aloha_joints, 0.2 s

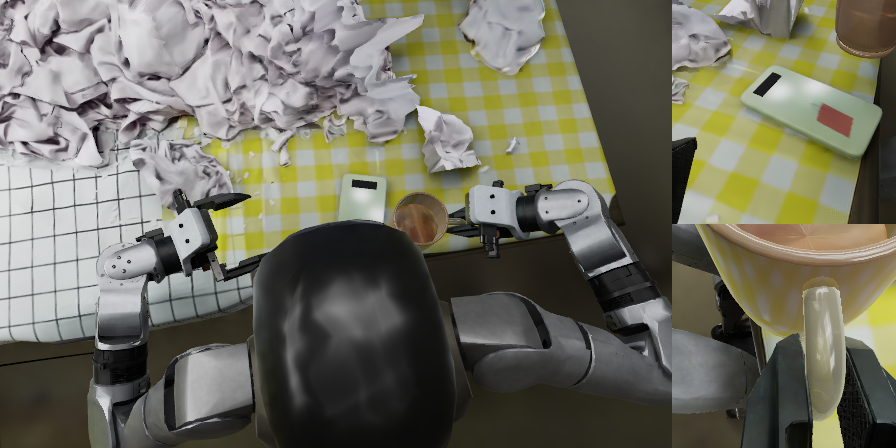R joints 31 -66 -22 -26 30 7 69, 141 -178 109, 14 73 -67, 98 -22 -3, 10. L joints 10 48 18 -35 -32 24 -70, 183 99 153, 22 -91 -35, -97 -24 1, 82. Camera 47 11 755, 19 -4 -98, -18 -98 0
[0.170, 0.835, 0.313, -0.612, -0.560, 0.423, -1.226, 1.00, 0.542, -1.152, -0.384, -0.461, 0.523, 0.115, 1.198, 0.12]

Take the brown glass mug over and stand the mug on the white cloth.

[0.108, 0.830, 0.234, -0.594, -0.548, 0.412, -1.236, 1.00, 0.459, -1.191, -0.319, -0.496, 0.544, 0.169, 1.167, 0.00]
